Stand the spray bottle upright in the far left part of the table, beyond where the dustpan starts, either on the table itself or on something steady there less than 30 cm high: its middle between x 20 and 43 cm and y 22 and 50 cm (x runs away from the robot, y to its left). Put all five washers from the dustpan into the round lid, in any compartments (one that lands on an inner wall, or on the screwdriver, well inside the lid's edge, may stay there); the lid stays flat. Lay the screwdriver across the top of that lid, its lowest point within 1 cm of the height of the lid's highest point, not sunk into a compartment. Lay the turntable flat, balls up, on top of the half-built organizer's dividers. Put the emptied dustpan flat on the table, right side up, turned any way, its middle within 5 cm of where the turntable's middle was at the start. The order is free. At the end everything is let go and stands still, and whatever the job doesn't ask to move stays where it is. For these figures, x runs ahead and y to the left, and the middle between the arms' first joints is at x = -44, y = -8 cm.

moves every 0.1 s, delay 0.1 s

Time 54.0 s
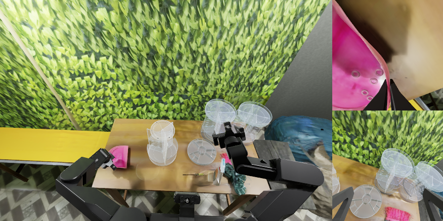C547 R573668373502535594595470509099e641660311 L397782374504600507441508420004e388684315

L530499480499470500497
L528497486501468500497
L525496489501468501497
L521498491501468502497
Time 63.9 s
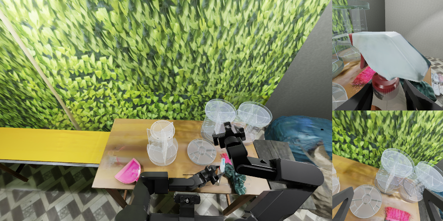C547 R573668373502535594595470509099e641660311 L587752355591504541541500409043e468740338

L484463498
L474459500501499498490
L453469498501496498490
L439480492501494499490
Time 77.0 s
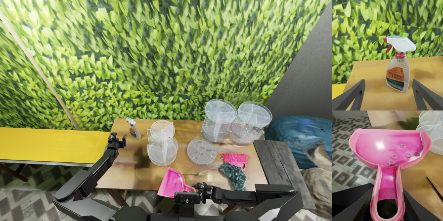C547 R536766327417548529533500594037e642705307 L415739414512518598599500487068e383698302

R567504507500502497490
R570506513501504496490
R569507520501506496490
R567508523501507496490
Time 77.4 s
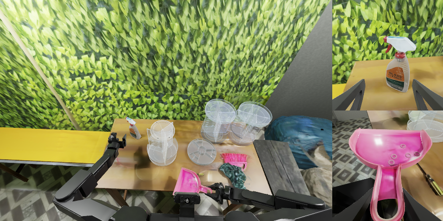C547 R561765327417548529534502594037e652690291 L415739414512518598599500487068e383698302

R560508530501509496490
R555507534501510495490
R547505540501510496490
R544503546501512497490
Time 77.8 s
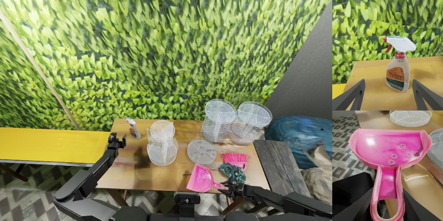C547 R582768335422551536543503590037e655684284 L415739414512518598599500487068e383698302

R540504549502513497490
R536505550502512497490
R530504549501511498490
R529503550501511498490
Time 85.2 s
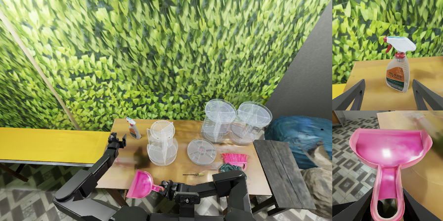C547 R484776333415549517521503598037e596729336 L415739414512518598599500487068e383698302

R504514560503498498490
R488513551504503498490
R477510525
R477508513
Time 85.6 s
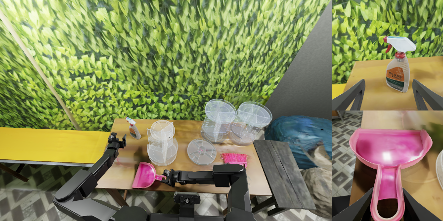C547 R485783351415551514517500599037e595722341 L415739414512518598599500487068e383698302

R489511509
R498516509
R499512502
R497505498
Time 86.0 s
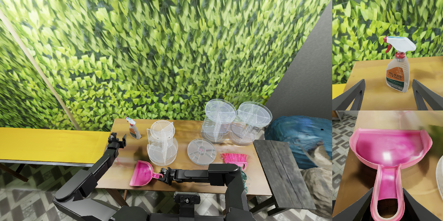C547 R482786355415550516517499598037e590723342 L415739414512518598599500487068e383698302

R496500497
R496499498
R496499498500500500526
R497499498500500500526
R497499497499499501522
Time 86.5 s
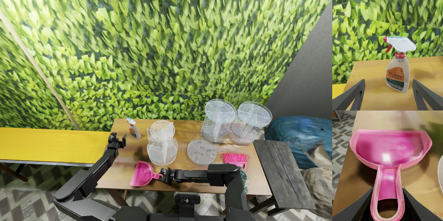C547 R481787355415551516518499598048e589724342 L415739414512518598599500487068e383698302

R499500498499500500505
hold
hold
hold
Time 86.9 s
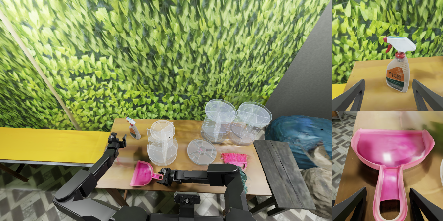C547 R481787355415551515517500598061e589724341 L415739414512518598599500487068e383698302

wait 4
R508494498
R517488497
R531479496
R542475499501500499500
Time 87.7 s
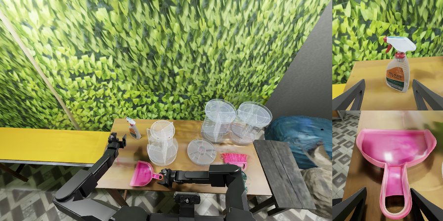C547 R484786352415551514517501599061e593723341 L415739414512518598599500487068e383698302

R550473502502498493474
R552474501501496489474
R561477500500495483487
R570483498500494478500
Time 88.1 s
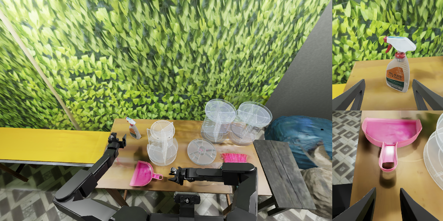C547 R504778352423563511514499599034e609711338 L415739414512518598599500487068e383698302

R572486502501494477500
R571489506500495476500
R568496513500495477500
R565501521501495477500
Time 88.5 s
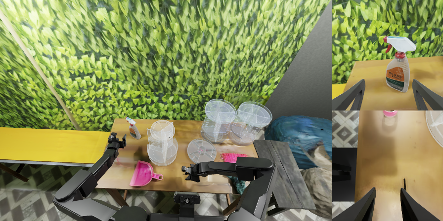C547 R532775351448586503503499600035e621694336 L415739414512518598599500487068e383698302

R558509529501498478500
R552512535501500481500
R539510528501501486500e500496500
R526506523502501491500e501501499
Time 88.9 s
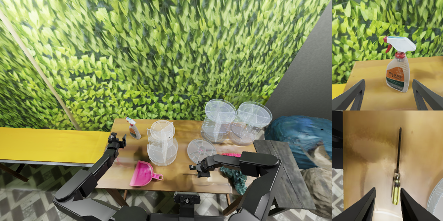C547 R554779357474597498496501600035e622685336 L415739414512518598599500487068e383698302

R510500514502501497500
R506501508
R503500504
R502500504
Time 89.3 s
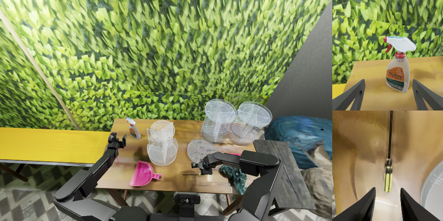C547 R558779361480598499496500600035e622685335 L415739414512518598599500487068e383698302

R503500504
R502500504
R502500503
R502500502
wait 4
R498508499500501500500
R496517497500502500500
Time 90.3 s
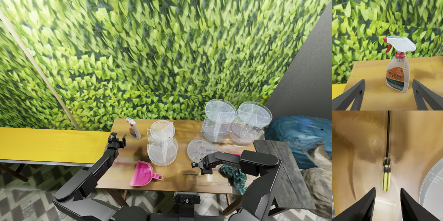C547 R558780362480598500497499600035e622685336 L415739414512518598599500487068e383698302

R496522494
R495521494498501500500
R497519498e496517501
R499518499e497517500
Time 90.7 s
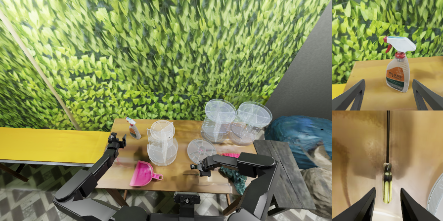C547 R557787361480598500500500600035e621690336 L415739414512518598599500487068e383698302

R498511499
R498502501
R497499501
R497499500
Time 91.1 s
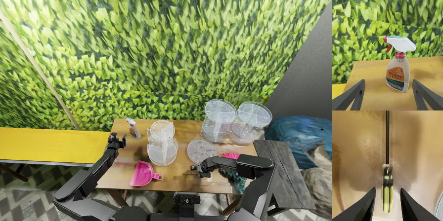C547 R558791361480598500501500600035e621694336 L415739414512518598599500487068e383698302

R497499500
R497499500
R497499500
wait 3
R499499500501499500465
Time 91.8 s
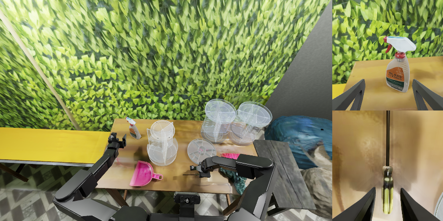C547 R557791361480598500500500600035e620694336 L415739414512518598599500487068e383698302

R499499500501499500465
R500498499500500500480
R500499498500500500486
R500499498499500500486
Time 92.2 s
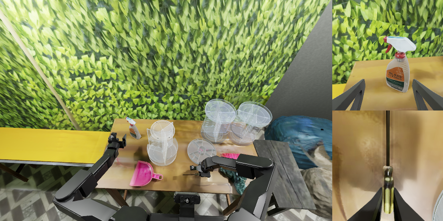C547 R557791361480598500500500600014e620694336 L415739414512518598599500487068e383698302

R500499497499500500486
R501499498
R500499498
R501499498
R500499498
R501499498
R500499498
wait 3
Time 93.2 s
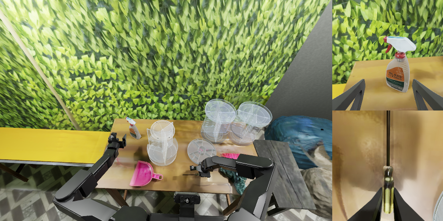C547 R557790361480598500500500600014e620694336 L415739414512518598599500487068e383698302

hold
R500490500
R500480500
R501468502
R503462502
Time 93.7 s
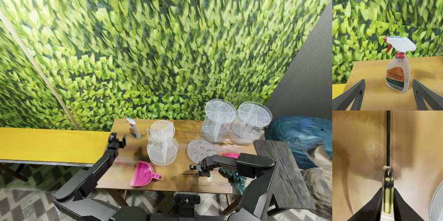C547 R556785360481598499500501600014e621691336 L415739414512518598599500487068e383698302

R506464512502498501490
R509470520502497501490
R519485537501498501490
R529496553502498500490
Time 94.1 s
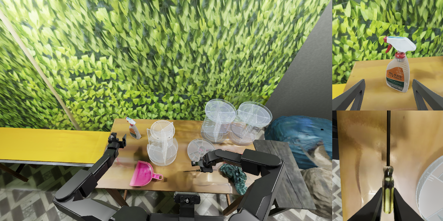C547 R558772362479598496492502600014e623683335 L415739414512518598599500487068e383698302

R537503566504500497490
R531502564503499498490
R529501563503499498490
R531500561503500498490
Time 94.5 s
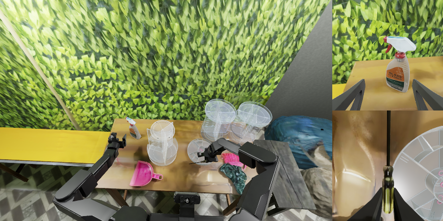C547 R569773380478597494483502599014e618681339 L415739414512518598599500487068e383698302

R525502550503501498490
R520505537502502498490
R512510520
R508514512501503499490
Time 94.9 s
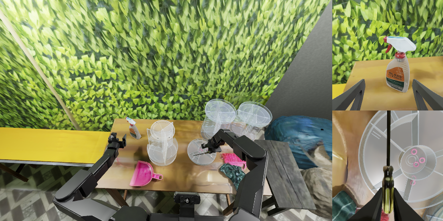C547 R577772395480598496479500598014e609681344 L415739414512518598599500487068e383698302

R506519503
R506521499
R504515500
R504510500
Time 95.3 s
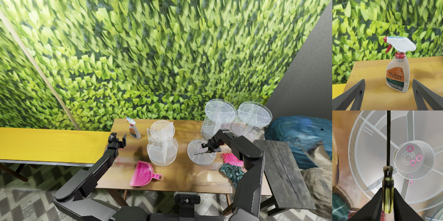C547 R578776398479598497480499598014e606684346 L415739414512518598599500487068e383698302

R505507501
R505507500
R505507500
R504507500
R503505500
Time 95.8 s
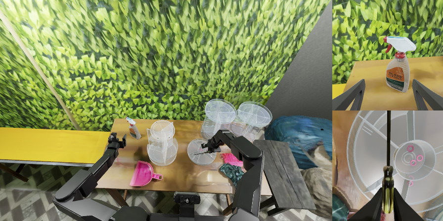C547 R578777398479598497481499598014e606685346 L415739414512518598599500487068e383698302

R501503500
hold
hold
hold
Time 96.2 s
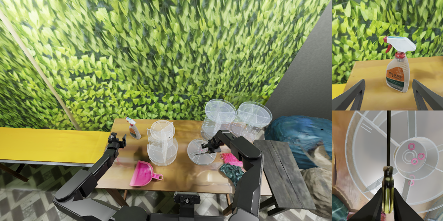C547 R579778398480598497481499598014e606685346 L415739414512518598599500487068e383698302

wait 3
R501500500500500500522
R500500500500500500522
R500500500500500500518
hold
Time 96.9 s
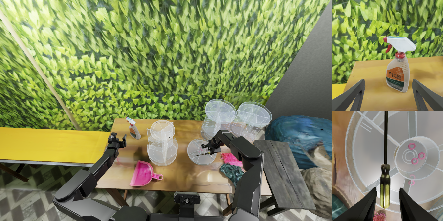C547 R579778398480598497481499598034e606685346 L415739414512518598599500487068e383698302

hold
hold
hold
R500490500
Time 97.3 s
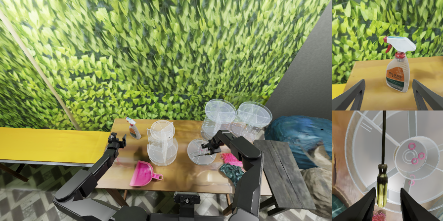C547 R579778398480598497481499598035e606685346 L415739414512518598599500487068e383698302

R500481500
R501469498
R505457498
R514450494
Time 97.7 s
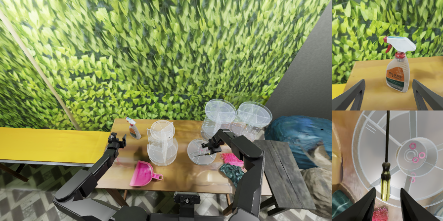C547 R579773397482598495482501598035e608682345 L415739414512518598599500487068e383698302

R517449490
R512459491
R507469493e511475490
R500484493e504484495
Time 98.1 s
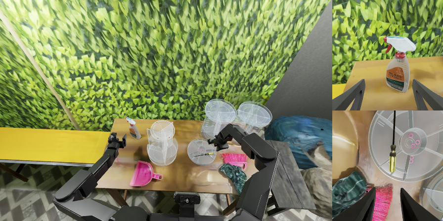C547 R586757395481598497483500598035e616672340 L415739414512518598599500487068e383698302

R502491495
R500496496
R501497496
R500497496
R501497496
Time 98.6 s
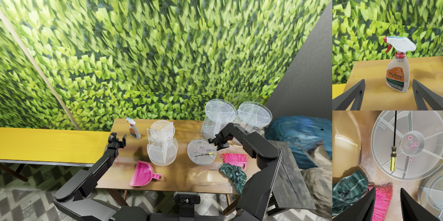C547 R586754394481598497481500598035e616669339 L415739414512518598599500487068e383698302

R501497498
R500497500
R500498500
hold
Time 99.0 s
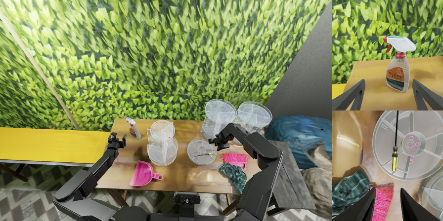C547 R586754393480598497481500598035e617669338 L415739414512518598599500487068e383698302

hold
hold
hold
hold
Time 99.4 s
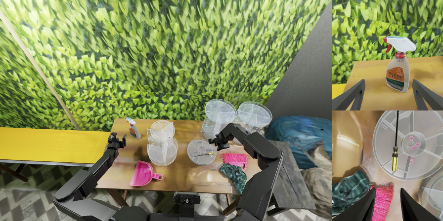C547 R586754393480598497481500598035e617668338 L415739414512518598599500487068e383698302

hold
hold
hold
hold
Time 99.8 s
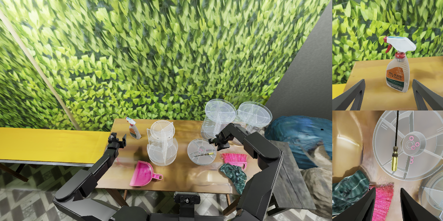C547 R586754393480598497481500598035e617668338 L415739414512518598599500487068e383698302

hold
hold
hold
hold
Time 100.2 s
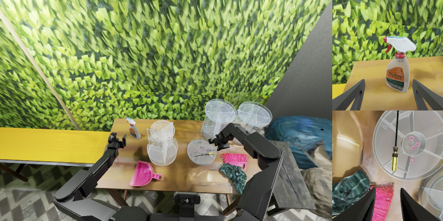C547 R586754393480598497481500598035e617668338 L415739414512518598599500487068e383698302

done
